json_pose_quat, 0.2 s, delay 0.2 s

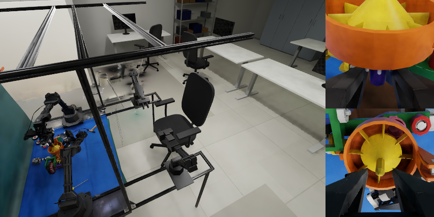R 91 0 222, 1 -3 -100, -19 -98 2, 27. L 73 -9 111, 93 31 -20, 33 -94 4, 23. Camera -346 1033 1182, -32 -70 -63, -91 42 0
{"right": {"position": [0.091, 0.000, 0.222], "rotation": [0.012, 0.995, -0.095, 0.006], "gripper": 0.027}, "left": {"position": [0.073, -0.009, 0.111], "rotation": [0.091, -0.763, -0.142, -0.624], "gripper": 0.023}}

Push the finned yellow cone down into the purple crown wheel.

{"right": {"position": [0.091, -0.001, 0.225], "rotation": [0.009, 0.995, -0.095, 0.006], "gripper": 0.028}, "left": {"position": [0.047, -0.014, 0.102], "rotation": [0.080, -0.777, -0.116, -0.613], "gripper": 0.022}}
